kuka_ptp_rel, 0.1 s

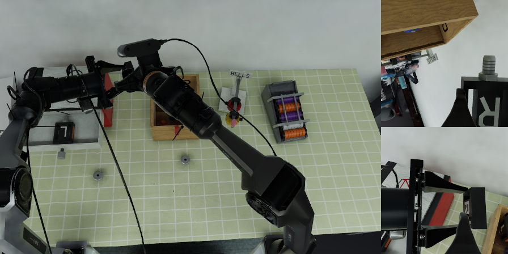R joints 46 114 -117 -18 47 33, 430 83 307, 68 40 -62, 39 -91 -15, 48. L joints 0 107 -79 -78 56 -55, 461 133 234, 46 -80 -40, 88 34 33, 52. Camera -1 -7 909, 41 -6 -91, -5 -100 4

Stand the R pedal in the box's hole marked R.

R: GRIP(48.3)
L: GRIP(26.7)
